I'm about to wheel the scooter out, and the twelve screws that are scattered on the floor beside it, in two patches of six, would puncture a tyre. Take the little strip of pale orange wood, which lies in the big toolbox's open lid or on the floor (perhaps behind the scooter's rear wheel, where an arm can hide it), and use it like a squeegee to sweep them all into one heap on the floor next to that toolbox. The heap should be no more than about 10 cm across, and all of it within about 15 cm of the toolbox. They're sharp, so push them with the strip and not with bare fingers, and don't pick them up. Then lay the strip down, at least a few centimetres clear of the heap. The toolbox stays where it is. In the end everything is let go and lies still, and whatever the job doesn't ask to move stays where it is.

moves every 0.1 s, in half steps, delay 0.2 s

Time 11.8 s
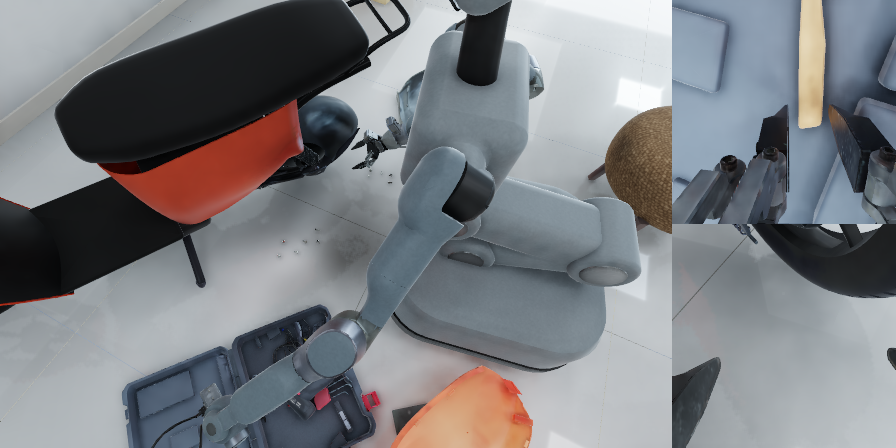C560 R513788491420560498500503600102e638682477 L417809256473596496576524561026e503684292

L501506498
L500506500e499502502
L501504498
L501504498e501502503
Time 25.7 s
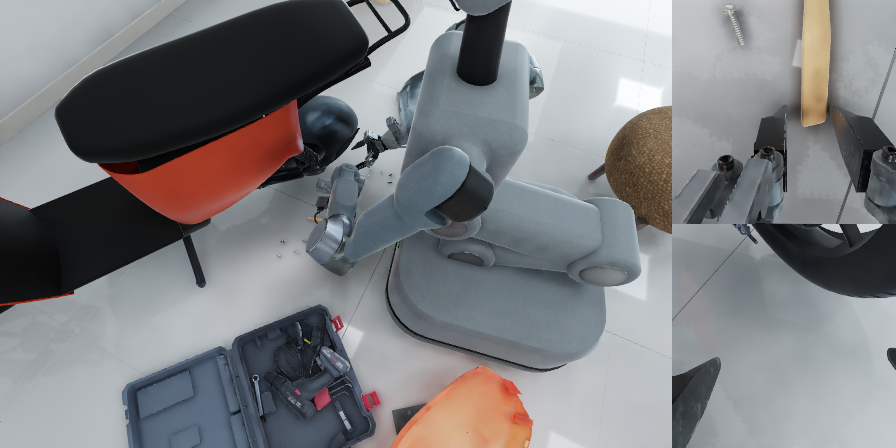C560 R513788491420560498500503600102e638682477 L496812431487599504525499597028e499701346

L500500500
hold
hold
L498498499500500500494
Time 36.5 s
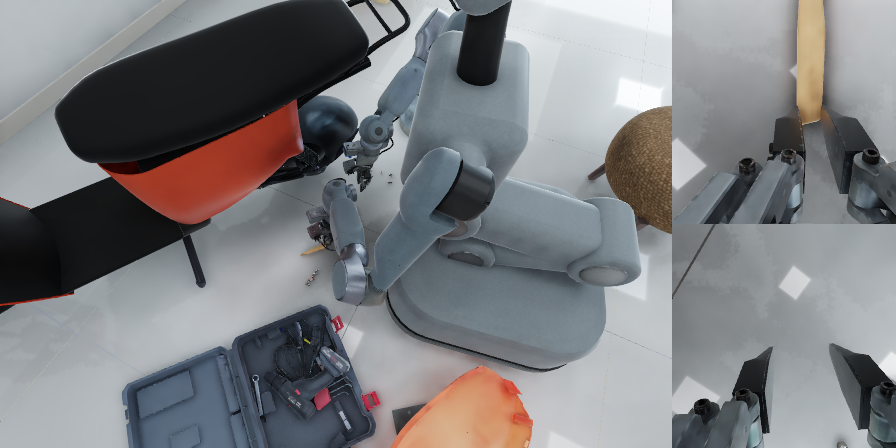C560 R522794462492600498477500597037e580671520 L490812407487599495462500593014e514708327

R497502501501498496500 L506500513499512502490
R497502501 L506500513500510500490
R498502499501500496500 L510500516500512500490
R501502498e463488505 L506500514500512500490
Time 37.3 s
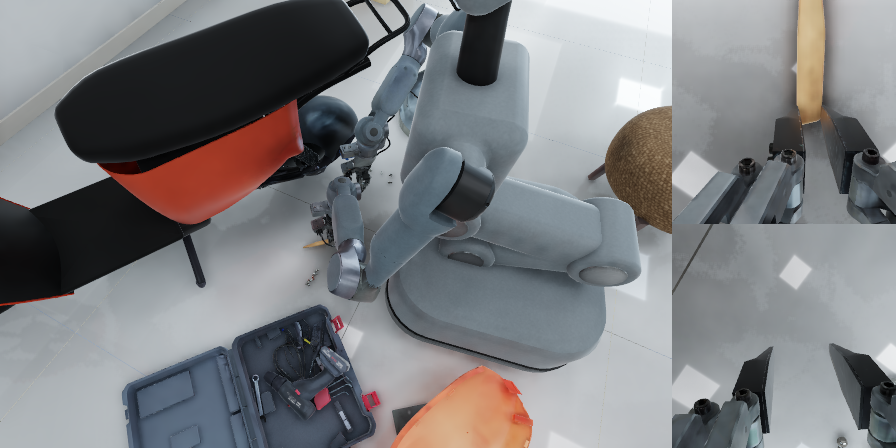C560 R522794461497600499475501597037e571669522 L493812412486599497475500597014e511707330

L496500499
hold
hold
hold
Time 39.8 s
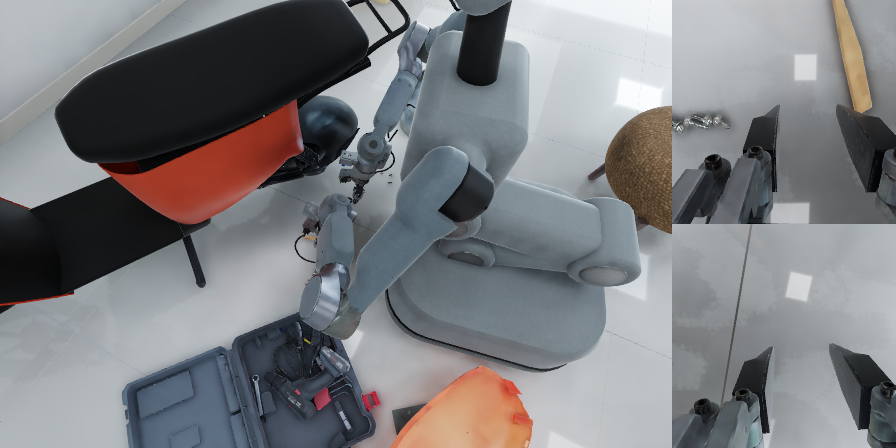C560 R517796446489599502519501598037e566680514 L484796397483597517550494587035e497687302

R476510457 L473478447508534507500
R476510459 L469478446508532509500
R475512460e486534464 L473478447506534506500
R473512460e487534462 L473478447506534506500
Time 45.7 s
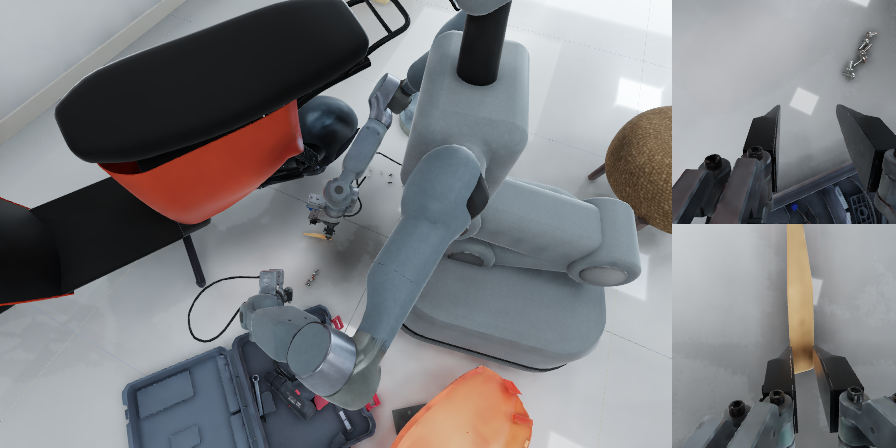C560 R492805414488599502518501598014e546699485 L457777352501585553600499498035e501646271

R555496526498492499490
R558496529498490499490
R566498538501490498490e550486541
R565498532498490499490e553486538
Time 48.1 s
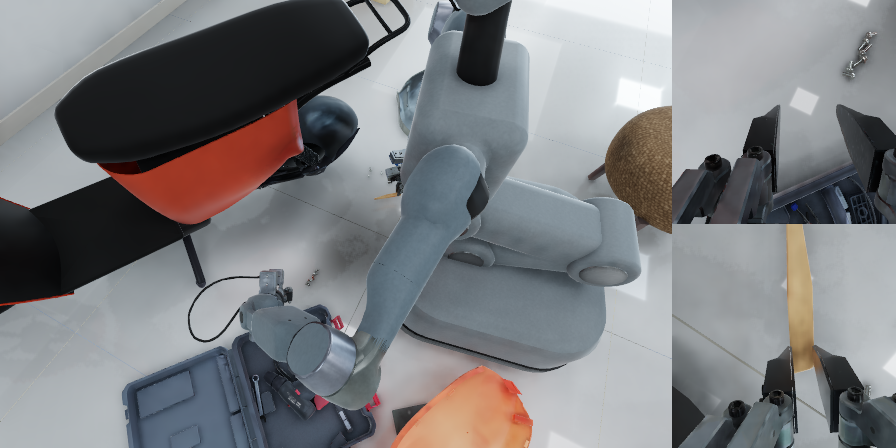C560 R562802461488599497477500597014e588663524 L457777352501585553600499498036e501646271

R531502521500496500490
R526502517
R525502512
R520502511501498498490
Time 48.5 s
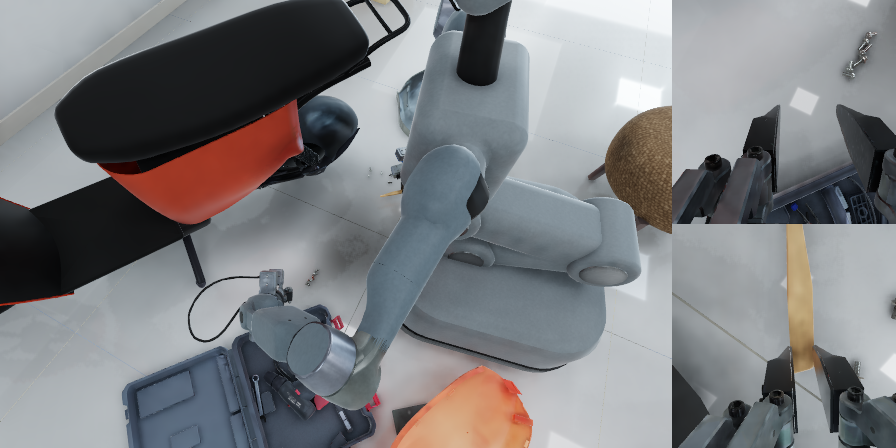C560 R567802464488599496475500597014e591660524 L457777352501585553600499498036e501646271

R518502508
R516502509500496500490
R518502508
R518502508
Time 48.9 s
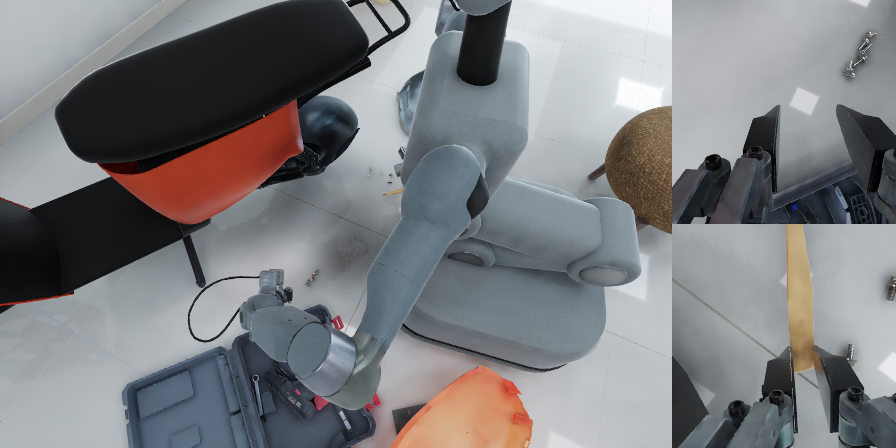C560 R569802466488599496473500596014e592658525 L457777352501585553600499498036e501646271

R513502504
R506502502
R504502499
R504502499
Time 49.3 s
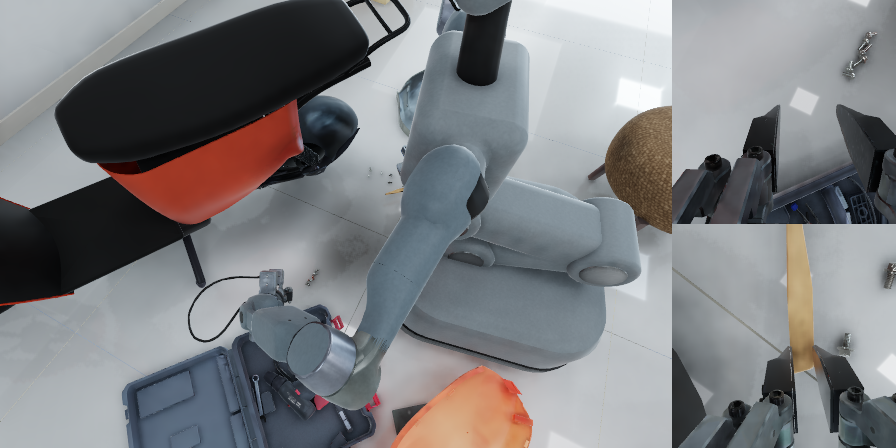C560 R571803467488599496473500596014e593657525 L457777352501585553600499498036e501646271

hold
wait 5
R522506511500484500490
R546512521501468498490
R564518535501464496490
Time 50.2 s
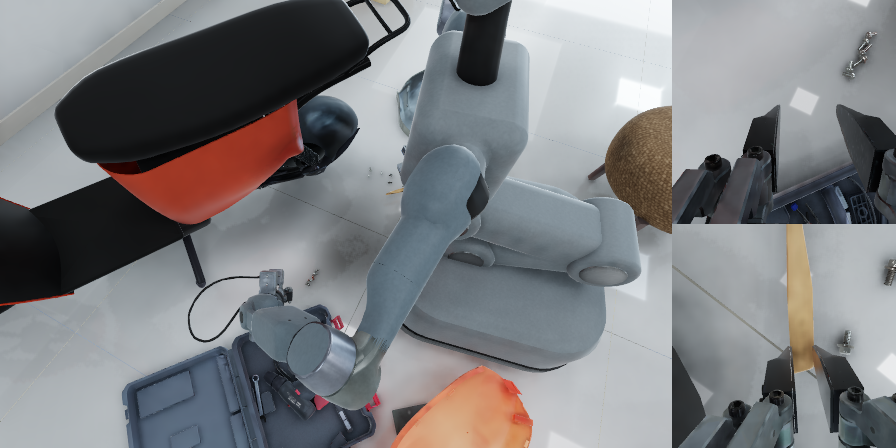C560 R572803467487599495468501595014e593657525 L457777352501585553600499498036e501646271

R562518535501464498490
R541524528503478499490
R524530518503490499490
R501526511
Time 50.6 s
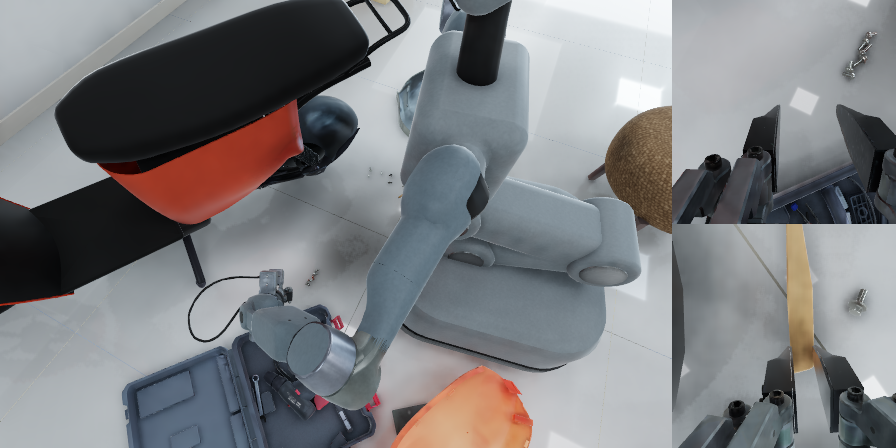C560 R584807473491599493447501585014e593656526 L457777352501585553600499498036e501646271

R493522517
R472512535
R454504552
R456500553
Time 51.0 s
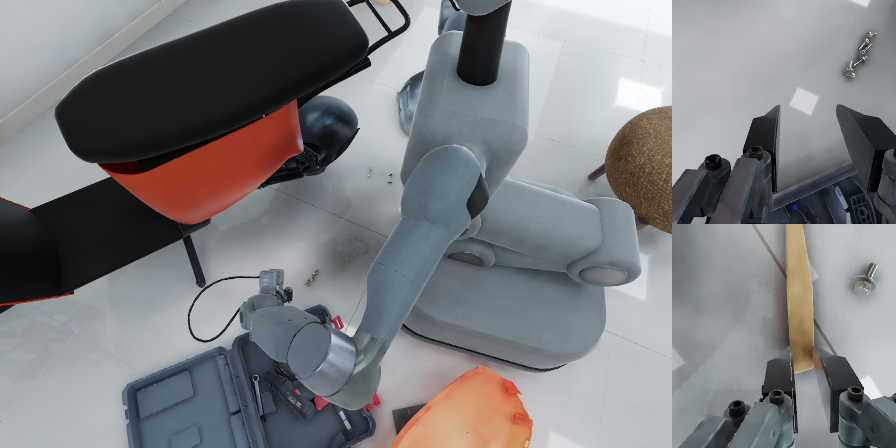C560 R584811475492599492445502583014e592657525 L457777352501585553600499498036e501646271

R458500554
R455500555
R463500545
R473500533e508494501
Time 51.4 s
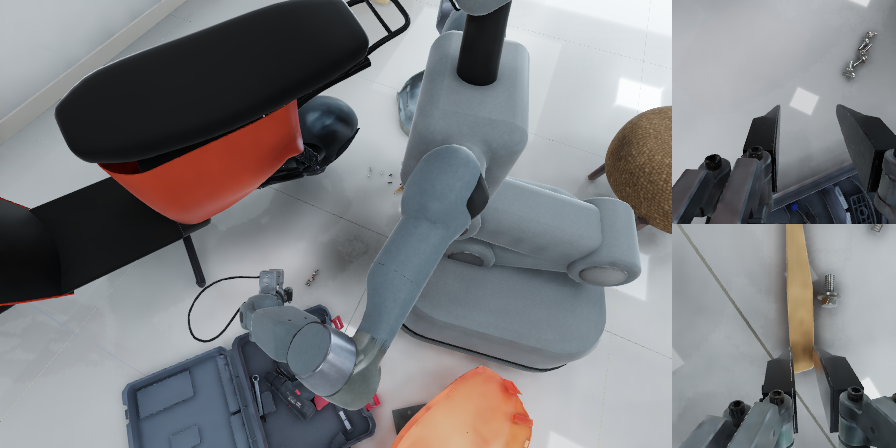C560 R576811485492599492445502583014e592654526 L457777352501585553600499498036e501646271

R480500523e509494499
R491480514
R508460494
R513464485500514500490
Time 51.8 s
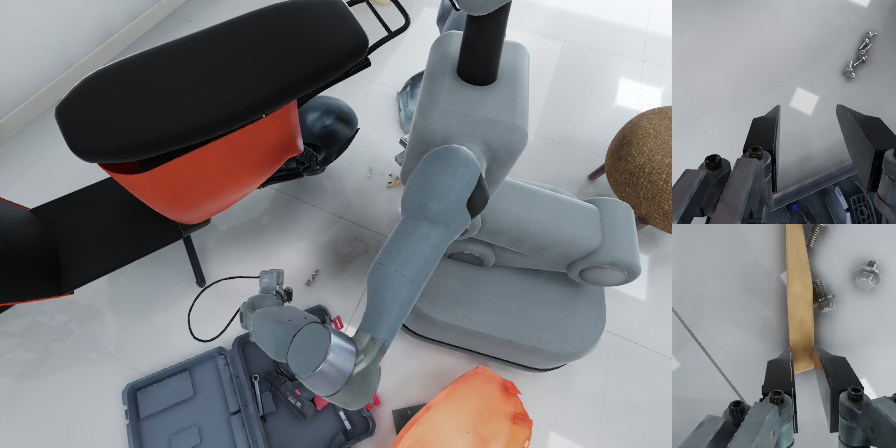C560 R571810490491599493445500584014e593652527 L457777352501585553600499498036e501646271

R509476490498528499490
R506488500500534500490
R501492509502534501490
R502496507499534502490
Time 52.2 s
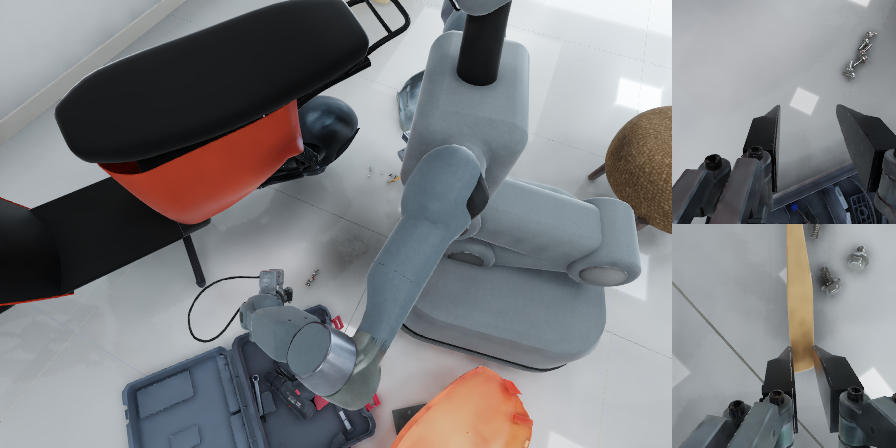C560 R574805489490599495460500592014e595648527 L457777352501585553600499498036e501646271

R499496508499534502490
R503498509500534500490
R501498511500534500490
R501498511500534500490
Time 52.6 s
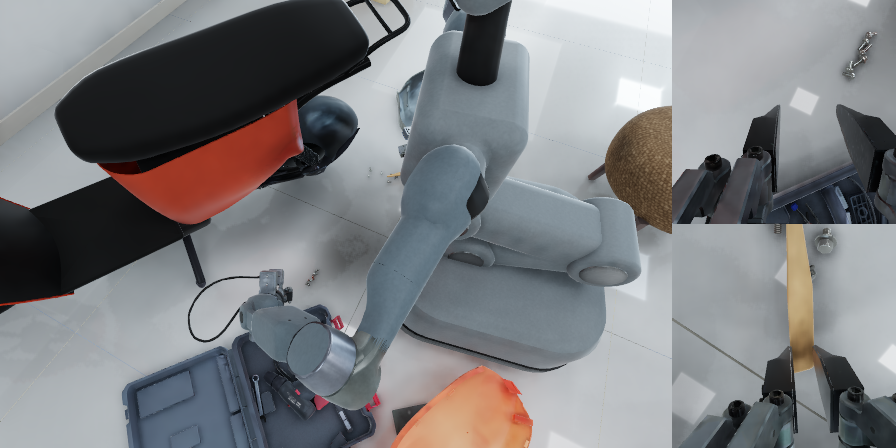C560 R575805490489599497485501599014e596647527 L457777352501585553600499498036e501646271

R499498510502534501490
R499498510502534501490
R500500506500534500490
R499500508500534500490
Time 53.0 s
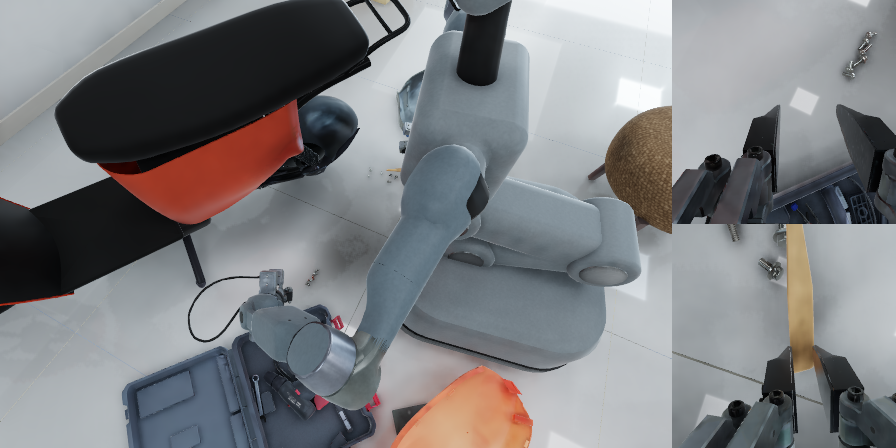C560 R576804493489599501511500599014e596647527 L457777352501585553600499498036e501646271

R499500508500534500490
R499498504499520502490
hold
hold
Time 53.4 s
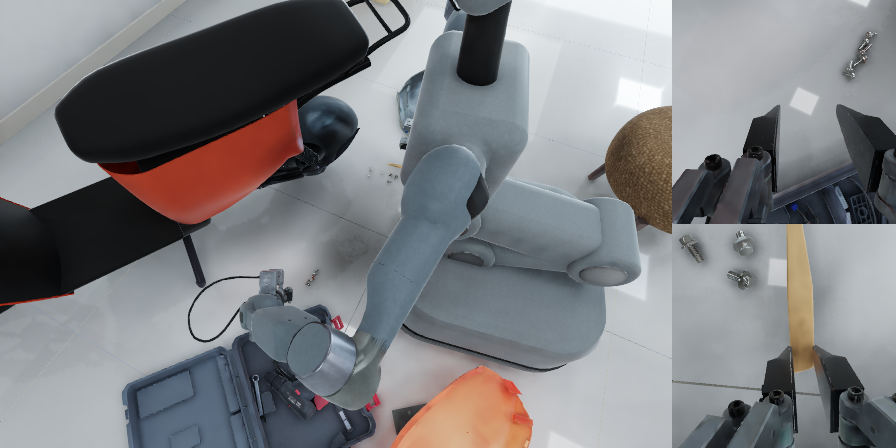C560 R576805494489599503532500595014e597647527 L457777352501585553600499498036e501646271

hold
hold
hold
hold
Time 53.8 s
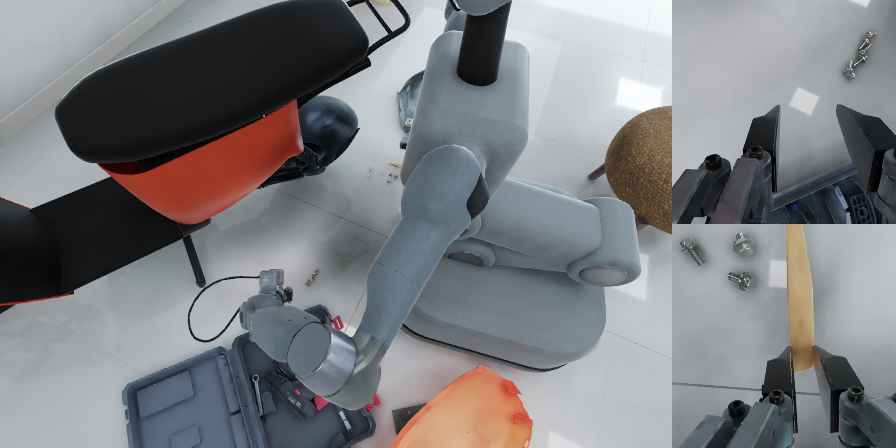C560 R576804494489599503532501595014e597648527 L457777352501585553600499498036e501646271

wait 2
R511512493500510500490
R522524484500522500490
R521532486501514498490
R512532495
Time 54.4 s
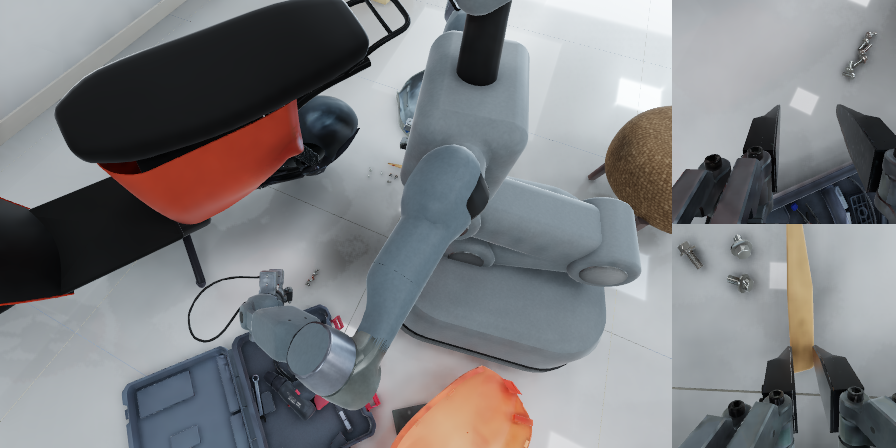C560 R578806492488599504540501592014e597650526 L457777352501585553600499498036e501646271

R497524489501508498490
R488514473500516500490
R472506451499522502490
R466502436500524500490
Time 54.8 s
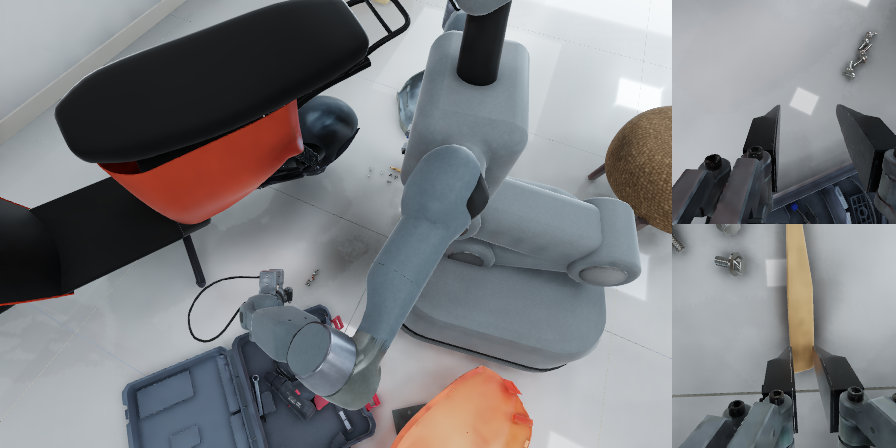C560 R578811490490599505546500589014e596656525 L457777352501585553600499498036e501646271

R468500443497518501490
R463500446497516501490
R460500449500516500490
R449500435497516501490
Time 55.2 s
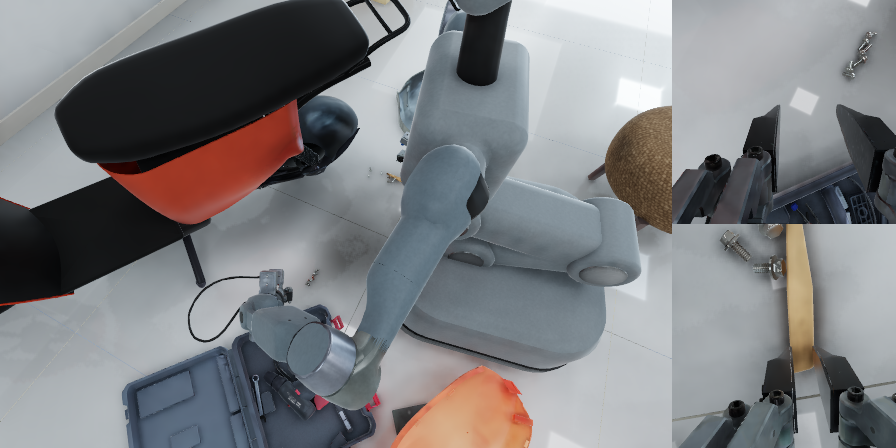C560 R573811480491599507559499580014e595663522 L457777352501585553600499498036e501646271

R445500442499512502490
R444500446499510502490e497546476
R444500444499510502490e498546474
R446500445500506500490
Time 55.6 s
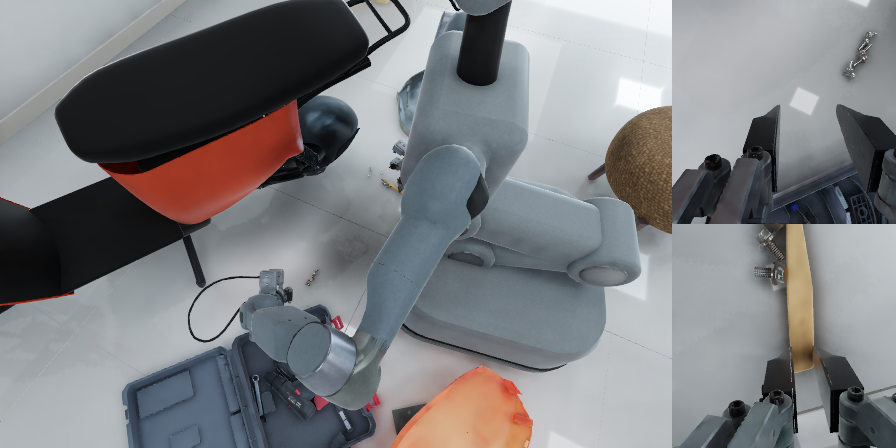C560 R562811468491599508567500574014e592671519 L457777352501585553600499498036e501646271

R446500445498504499490
R441498447
R440500451
R442500452
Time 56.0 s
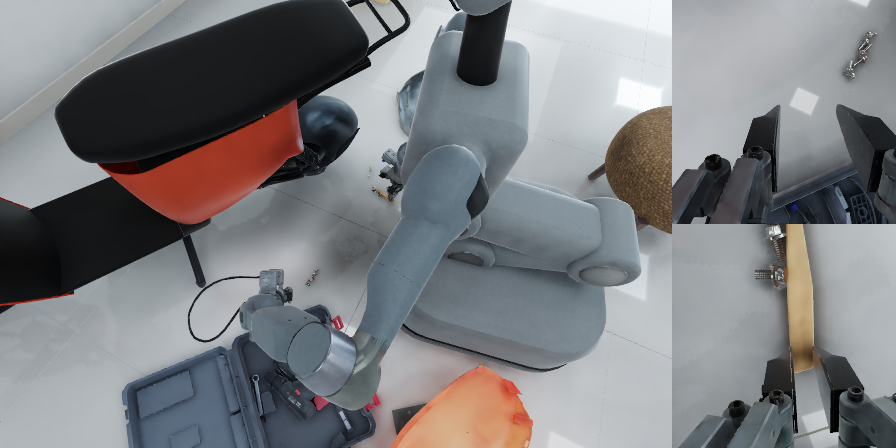C560 R552811457492599507570500572014e589680514 L457777352501585553600499498036e501646271

R441500454
R442500452501496503490e480542464
R442502452e479542462
R450502452500496500490
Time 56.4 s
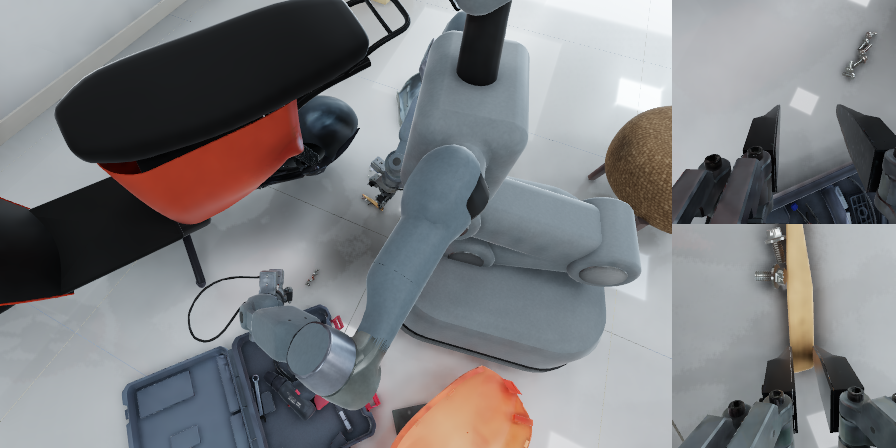C560 R541811447491599508568500573014e584688508 L457777352501585553600499498036e501646271

R469502473
R471500480500496500490
R475502481
R471500474499496502490
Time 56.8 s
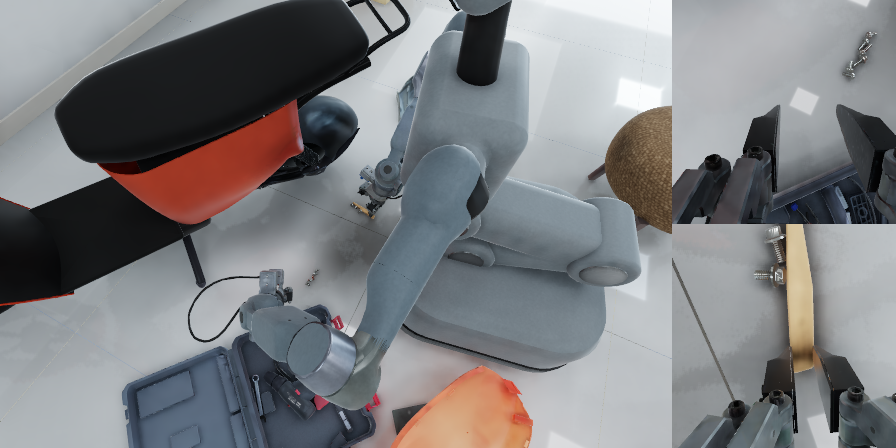C560 R534811440492599508567500575014e580694502 L457777352501585553600499498036e501646271

R477500480
R486502491
R488502492
R488502492501496498490
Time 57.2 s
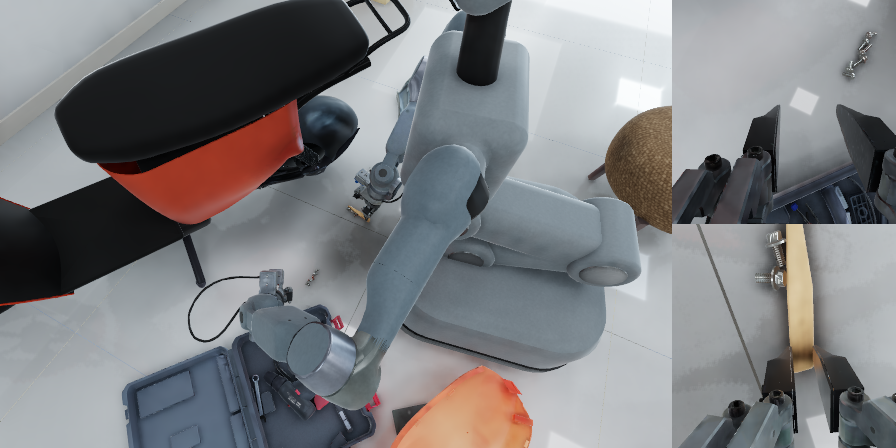C560 R529811436491599507566501575014e577696500 L457777352501585553600499498036e501646271

R487500487
R487500489e497510489
R489500490500498500490e500510487
R489500490
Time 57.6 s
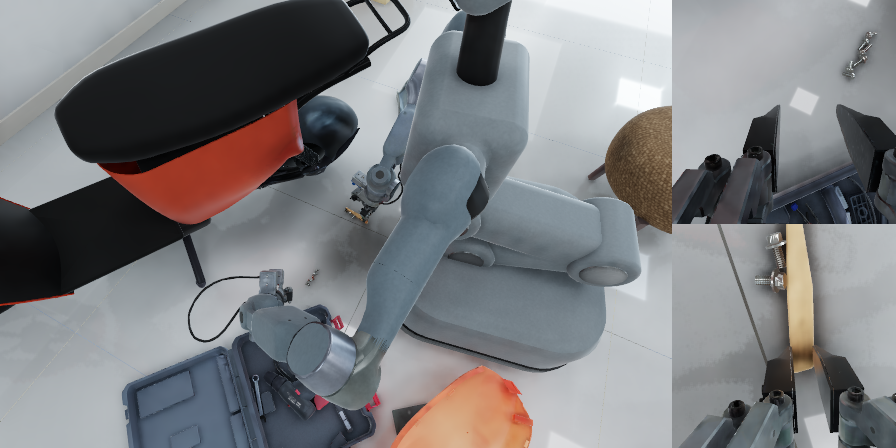C560 R527811434491599507564500577014e575697498 L457777352501585553600499498036e501646271

R496502494
hold
hold
hold
